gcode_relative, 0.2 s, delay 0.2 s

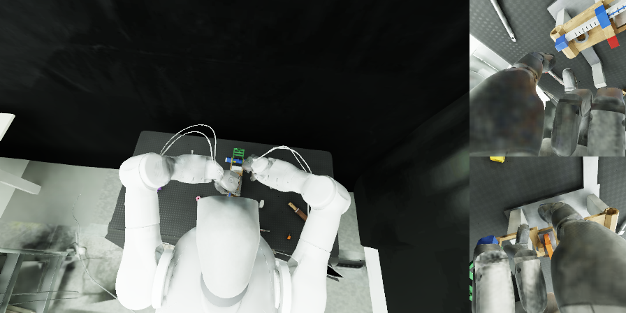R 479 -74 134, -6 -15 -99, -86 -50 13, 24, tips -42 -80 196, -38 -109 194, -21 -77 97, -3 -80 91, 17 -87 79. L 365 19 162, -2 1 -100, 10 -99 -1, 18, tips -42 87 192, -40 110 192, -20 80 100, 0 82 92, 19 85 84. Camera 52 -12 1242, 43 2 -90, 10 -99 2

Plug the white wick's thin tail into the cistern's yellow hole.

T1 G91 G1 X-11.9 Y-37.1 Z-29.1 A-1.7 B-3.8 C-0.2 S25.9
T2 G91 G1 X0.1 Y0.7 Z-0.1 A0.0 B0.0 C0.1 S19.7
